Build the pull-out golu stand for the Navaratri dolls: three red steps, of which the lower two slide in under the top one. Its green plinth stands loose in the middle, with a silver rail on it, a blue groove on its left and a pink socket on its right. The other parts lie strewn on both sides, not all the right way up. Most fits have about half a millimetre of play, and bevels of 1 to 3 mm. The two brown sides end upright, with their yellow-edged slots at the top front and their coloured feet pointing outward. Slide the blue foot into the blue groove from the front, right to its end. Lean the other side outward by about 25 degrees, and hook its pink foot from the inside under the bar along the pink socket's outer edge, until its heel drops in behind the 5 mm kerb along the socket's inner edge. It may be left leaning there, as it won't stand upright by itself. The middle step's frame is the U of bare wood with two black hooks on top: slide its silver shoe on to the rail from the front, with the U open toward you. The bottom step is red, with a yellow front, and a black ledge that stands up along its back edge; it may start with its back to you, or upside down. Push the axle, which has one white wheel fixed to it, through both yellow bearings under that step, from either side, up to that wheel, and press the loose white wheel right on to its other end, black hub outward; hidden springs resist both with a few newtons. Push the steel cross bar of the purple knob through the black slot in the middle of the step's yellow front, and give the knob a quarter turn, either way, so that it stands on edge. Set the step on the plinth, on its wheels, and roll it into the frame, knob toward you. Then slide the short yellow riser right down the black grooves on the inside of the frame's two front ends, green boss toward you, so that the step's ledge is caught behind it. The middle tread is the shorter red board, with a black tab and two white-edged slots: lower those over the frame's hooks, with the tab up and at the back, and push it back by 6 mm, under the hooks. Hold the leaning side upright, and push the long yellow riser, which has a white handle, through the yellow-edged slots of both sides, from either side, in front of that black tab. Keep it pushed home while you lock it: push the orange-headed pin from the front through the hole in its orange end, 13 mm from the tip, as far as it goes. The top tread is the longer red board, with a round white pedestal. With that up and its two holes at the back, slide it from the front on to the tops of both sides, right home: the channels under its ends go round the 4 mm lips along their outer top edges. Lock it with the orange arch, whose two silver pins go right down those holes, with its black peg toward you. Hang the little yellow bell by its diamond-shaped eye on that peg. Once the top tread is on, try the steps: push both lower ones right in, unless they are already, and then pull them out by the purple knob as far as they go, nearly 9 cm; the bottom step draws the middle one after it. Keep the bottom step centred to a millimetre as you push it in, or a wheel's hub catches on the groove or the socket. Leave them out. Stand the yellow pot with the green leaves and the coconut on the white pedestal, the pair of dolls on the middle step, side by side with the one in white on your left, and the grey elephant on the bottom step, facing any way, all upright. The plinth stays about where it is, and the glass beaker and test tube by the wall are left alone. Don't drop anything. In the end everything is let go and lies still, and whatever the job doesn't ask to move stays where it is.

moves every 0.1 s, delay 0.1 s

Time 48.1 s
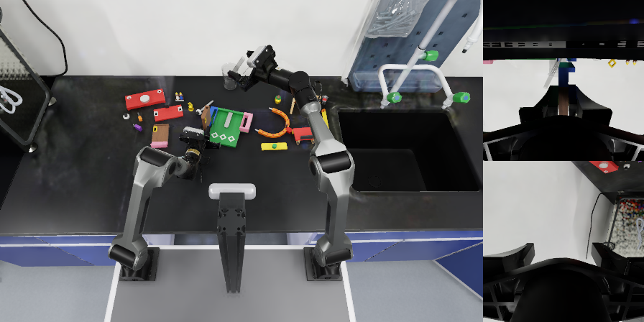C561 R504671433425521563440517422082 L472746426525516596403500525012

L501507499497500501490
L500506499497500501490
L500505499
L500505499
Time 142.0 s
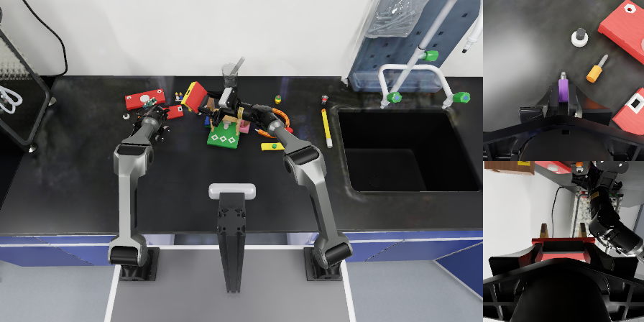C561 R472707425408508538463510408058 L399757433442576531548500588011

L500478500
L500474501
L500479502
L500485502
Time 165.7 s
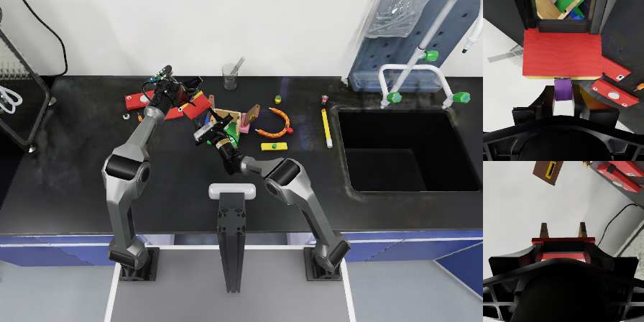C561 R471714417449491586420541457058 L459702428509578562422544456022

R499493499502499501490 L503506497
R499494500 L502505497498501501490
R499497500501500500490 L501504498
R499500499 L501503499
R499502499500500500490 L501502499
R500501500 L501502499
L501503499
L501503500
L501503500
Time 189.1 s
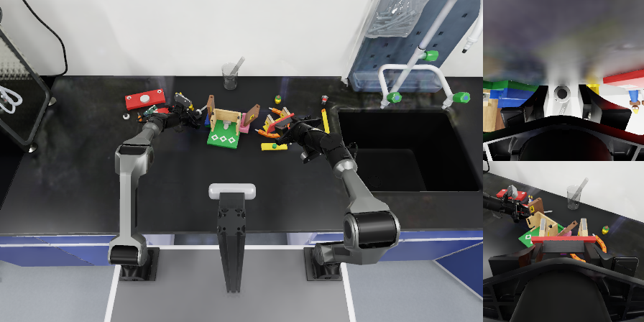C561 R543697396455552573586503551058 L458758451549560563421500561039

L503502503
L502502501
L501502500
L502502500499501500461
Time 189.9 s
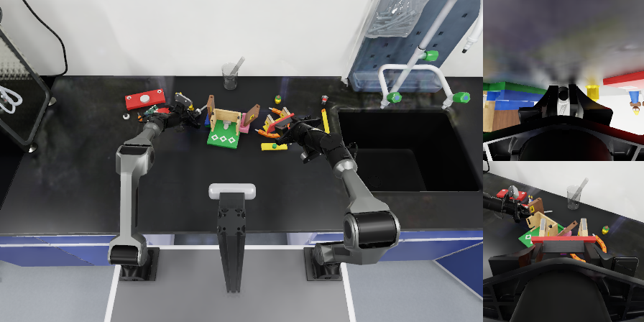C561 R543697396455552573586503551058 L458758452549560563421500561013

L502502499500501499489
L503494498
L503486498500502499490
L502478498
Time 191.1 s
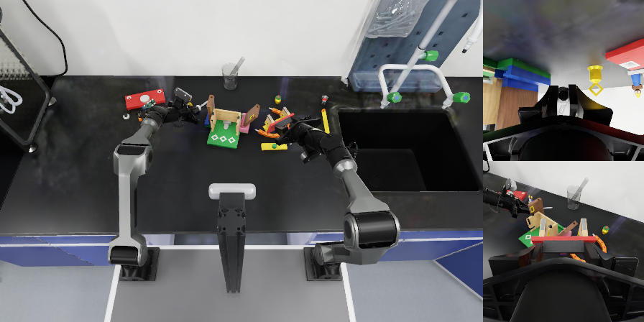C561 R543697396455552573586503551058 L459750451550561561422502562013

L498490503
L498491503
L498494502
L498497502
hold
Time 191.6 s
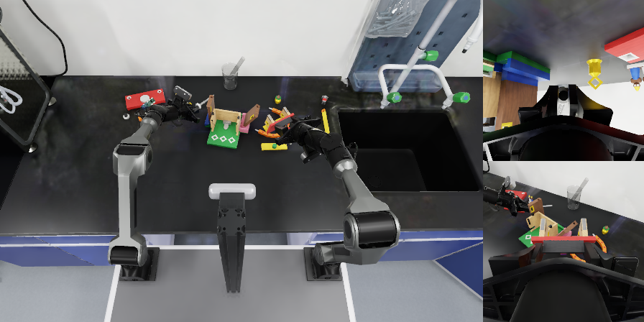C561 R543697396455552573586503551058 L459748451550560562422501562013

hold
hold
L502494499500500499490
L505487499500500498490
L510470497502501496490
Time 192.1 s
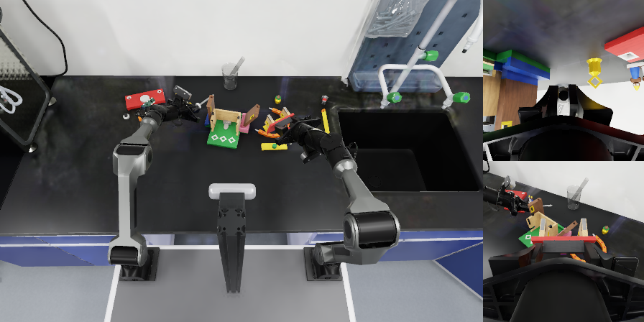C561 R543697396455552573586503551058 L459746452550560562421501562013

L513457496504501494490
L512444494506502493490
L511438492506503492490
L509437487506505493490
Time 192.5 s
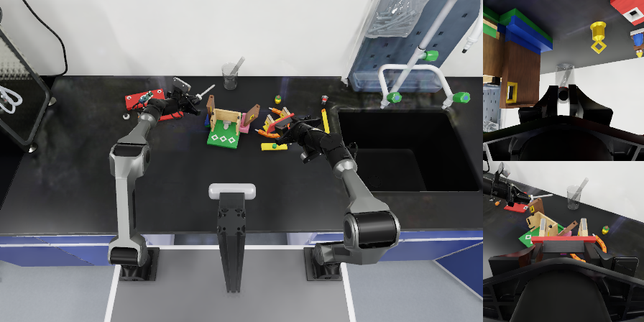C561 R543697396455552573586503551058 L462732452553554566422501562013

L506438483505505493490
L506442474504506493490
L508446468502507493490
L512460465499507492490
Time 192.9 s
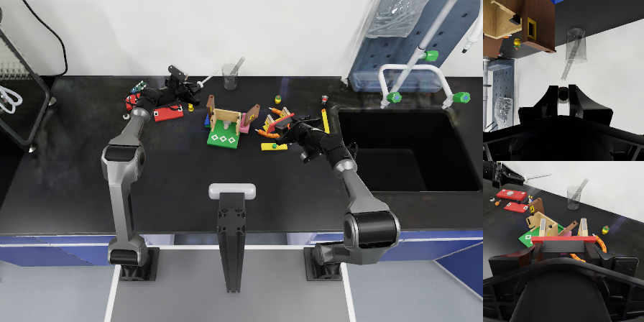C561 R543697396455552573586503551058 L466707445561544566427500568013

L515473465497507492490
L517482466495507491490
L513492476495505493490
L516495475493505493490
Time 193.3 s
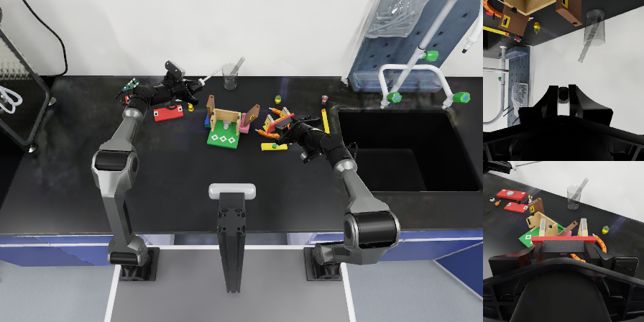C561 R543697396455552573586503551058 L469696434568541561432504573013

L520497470492505492490
L524497463490506491490
L519500474492505492490
L519502474492505492490
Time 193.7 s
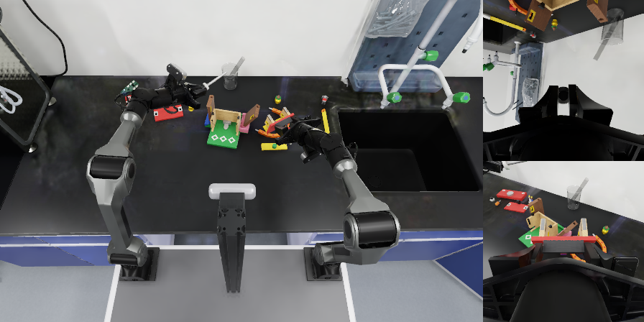C561 R543697396455552573586503551058 L475692424573540555436512576013

L520505471490505491490
L524506464488506491490
L520507474490504492490
L520508473489504492490
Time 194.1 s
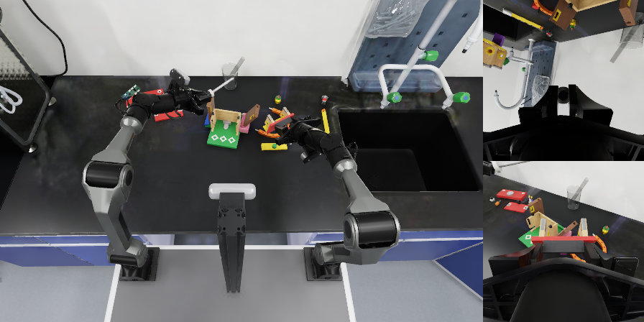C561 R543697396455552573586503551058 L480690414577540550440520578013

L520511470488505492490
L523513463486506491490
L519512474488505492490
L519514473487505493490
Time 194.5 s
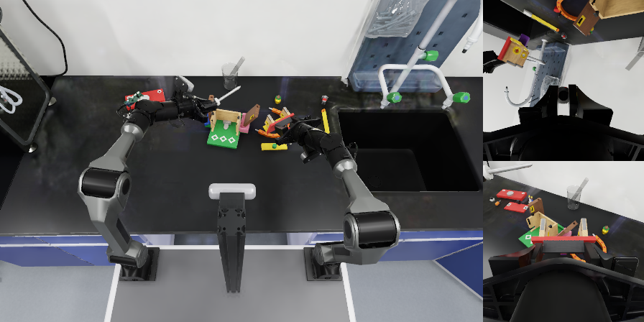C561 R543697396455552573586503551058 L485690404581539544444529578013

L520517470486505493490
L523520462484506492490
L519517473487505493490
L518521473486505494490
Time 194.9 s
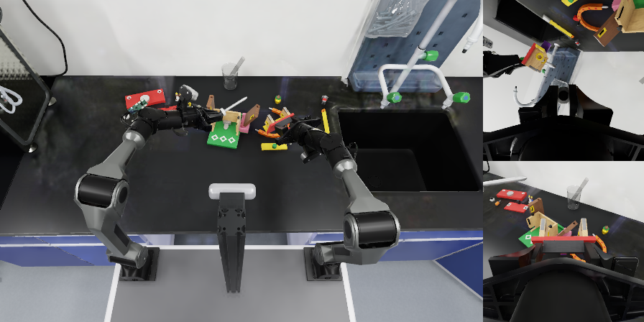C561 R543697396455552573586503551058 L490691394584539537448538577013

L518525471485505494490
L520528468483505494490
L519529472484505496490
L517529479486505497490
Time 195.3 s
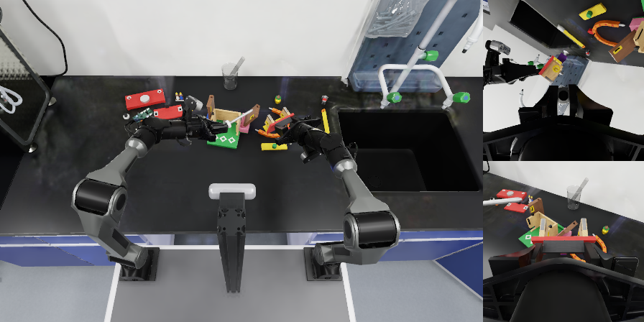C561 R543697396455552573586503551058 L494695385586540531452546574013

L514528484488504498490
L510524490490503498490
L511522495491502498490
L512521499492502498490
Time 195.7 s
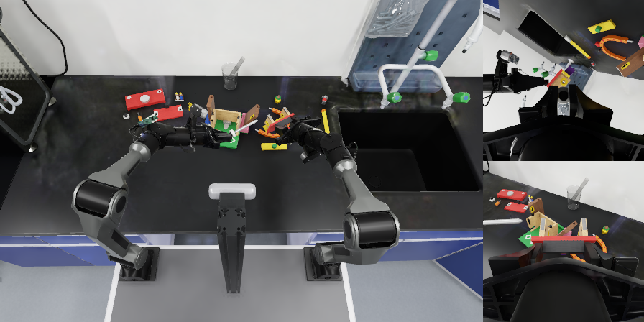C561 R543697396455552573586503551058 L497698381587542526454549574013

L513521501492502498490
L510521502492501498490
L511520504492501498490
L512517505493501498490
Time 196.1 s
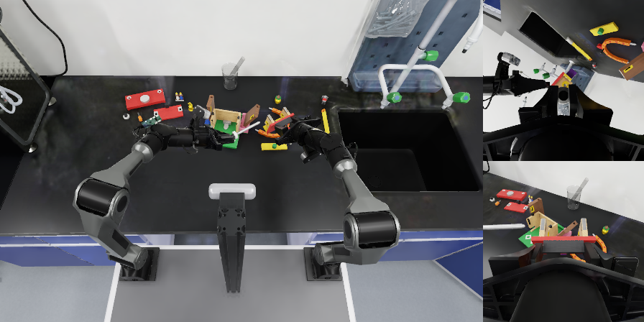C561 R543697396455552573586503551058 L499699381587542526454550573013

L513517506493501498490
L513516506493501498490
L510516505493501498490
L508516504493501498490
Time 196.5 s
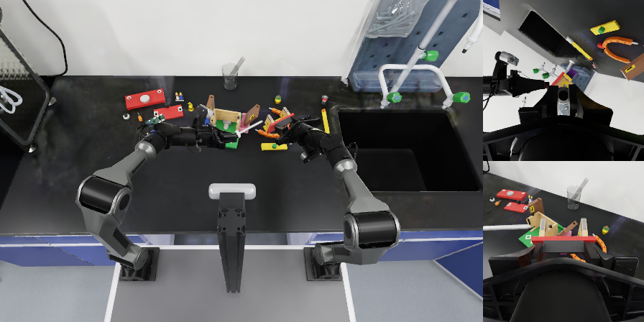C561 R543697396455552573586503551058 L501700382587542526454550573013

L506517502493501498490
L506517502493501498490
L506517502493501498490
L506517502493501499490
L505513500494502499490
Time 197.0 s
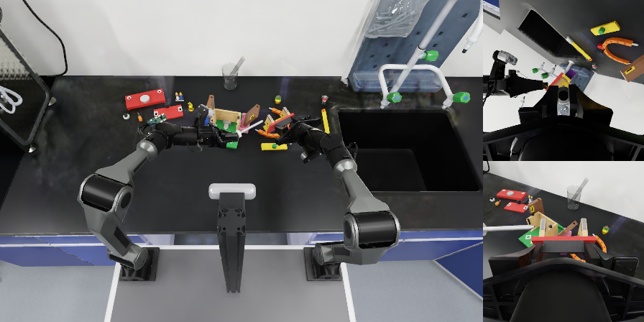C561 R543697396455552573586503551058 L501702383587543525454553571013

L503507498497502499490
L502502497
L501499498
hold
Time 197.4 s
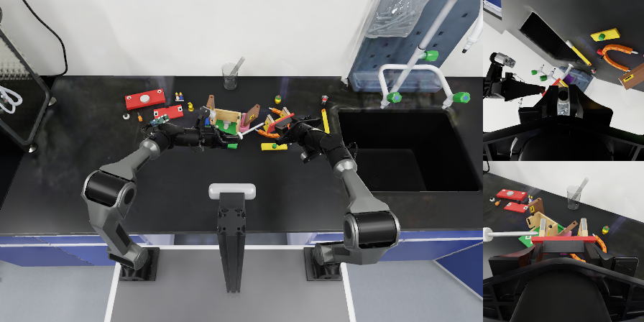C561 R543697396455552573586503551058 L502704383588542523455555570013

hold
hold
hold
hold
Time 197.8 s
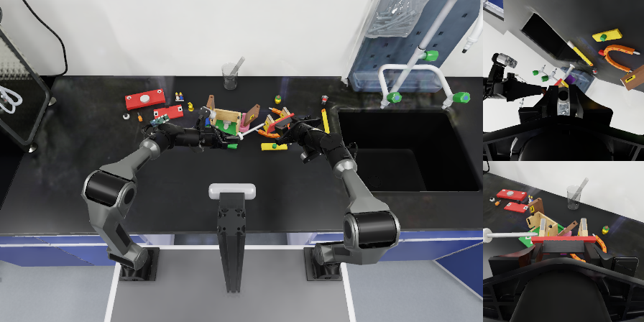C561 R543697396455552573586503551058 L502704383588542522455555570013

L501501501
L503502501
L504503502
L505503504
L506502505
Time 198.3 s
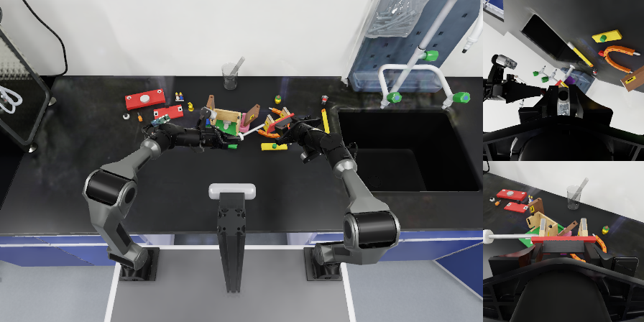C561 R543697396455552573586503551058 L503705383588543522456555571013

L506501505
L505500504
L505500505
L503500504
